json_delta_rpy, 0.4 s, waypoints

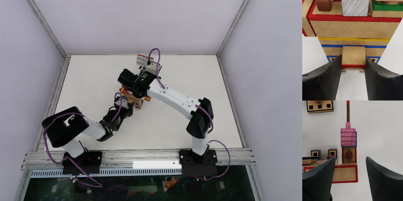R 312 -54 222, 72 -31 -63, -39 -92 0, 48. L 294 60 100, 93 -35 -9, -35 -93 0, 31. Camera -154 -36 928, 48 -3 -88, -2 -100 2

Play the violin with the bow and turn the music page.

{"right": {"position": {"x": 33.9, "y": -10.4, "z": -24.1}, "rotation": {"roll": -0.1, "pitch": -0.4, "yaw": 0.5}, "grip": 0.54}, "left": {"position": {"x": -0.1, "y": -0.2, "z": 0.0}, "grip": 0.00}}
